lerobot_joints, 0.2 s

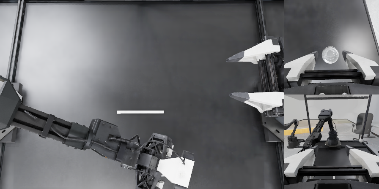R joints 0 -57 68 1 -17 -1, -4 -184 330, -1 99 10, 100 1 1, 66. L joints -18 31 -1 0 33 0, -166 -63 54, -14 -43 -89, -95 30 0, 60. Camera -173 -12 789, 29 1 -96, 0 -100 -1
{"right_j1.pos": -0.1, "right_j2.pos": -56.7, "right_j3.pos": 68.0, "right_j4.pos": 0.7, "right_j5.pos": -16.6, "right_j6.pos": -1.1, "right_grip.pos": 99, "left_j1.pos": -18.1, "left_j2.pos": 31.1, "left_j3.pos": -0.9, "left_j4.pos": -0.1, "left_j5.pos": 33.3, "left_j6.pos": 0.2, "left_grip.pos": 91}

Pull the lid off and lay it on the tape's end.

{"right_j1.pos": -0.1, "right_j2.pos": -56.7, "right_j3.pos": 68.0, "right_j4.pos": 0.7, "right_j5.pos": -16.6, "right_j6.pos": -1.1, "right_grip.pos": 99, "left_j1.pos": -18.1, "left_j2.pos": 32.5, "left_j3.pos": -0.8, "left_j4.pos": -0.1, "left_j5.pos": 33.2, "left_j6.pos": 0.3, "left_grip.pos": 83}
